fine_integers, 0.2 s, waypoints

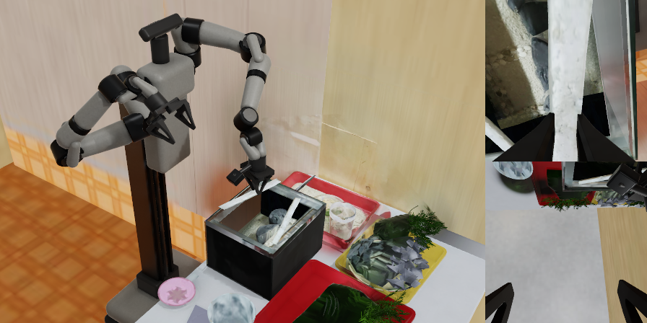R 281 -247 508, 78 2 -63, -1 100 2, 89. L 414 -50 236, 3 -1 -100, -96 29 -3, 17. Camera 1196 -1263 1337, -47 68 -56, 82 57 0
28061,-24718,50775,15,22499,274,8942,41404,-5050,23579,-18563,25141,-337,1749

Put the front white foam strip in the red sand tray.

28061,-24718,50775,15,22499,274,8942,41084,-4912,23570,-18932,25251,9,1089
